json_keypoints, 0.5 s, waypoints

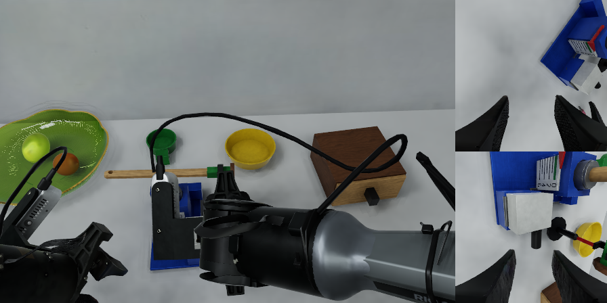R 296 29 86, 57 3 -82, 82 4 57, 38. L 220 185 92, 34 -35 -87, 62 -61 49, 47. Camera 8 25 540, 69 0 -72, -3 -100 -3
{"right": {"points": [227.1, 25.6, 184.8, 272.0, 28.3, 69.8, 319.7, 30.7, 103.2]}, "left": {"points": [179.3, 227.8, 196.2, 240.7, 165.0, 107.8, 199.5, 205.9, 75.2]}}

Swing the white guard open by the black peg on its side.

{"right": {"points": [252.6, 28.5, 149.3, 300.1, 31.5, 36.0, 343.4, 33.3, 66.6]}, "left": {"points": [179.5, 227.8, 196.2, 241.0, 164.7, 108.1, 199.1, 206.2, 75.0]}}
